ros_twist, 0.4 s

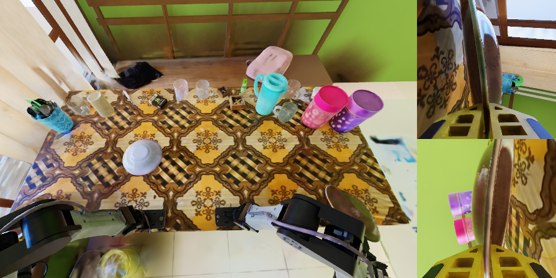R -62 -552 130, 71 -64 -29, -16 25 -96, 4. L -62 545 134, 71 64 -29, 17 24 95, 4. Camera -63 -72 782, 48 -1 -87, -3 -100 0

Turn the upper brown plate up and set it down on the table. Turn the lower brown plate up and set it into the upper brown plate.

right_twist: {linear: {x: 0.001, y: 0.002, z: -0.005}, angular: {x: 0.01, y: -0.01, z: 0.00}}
right_gripper: {position: 0.000}
left_twist: {linear: {x: -0.001, y: -0.001, z: -0.004}, angular: {x: -0.02, y: -0.02, z: 0.00}}
left_gripper: {position: 0.000}
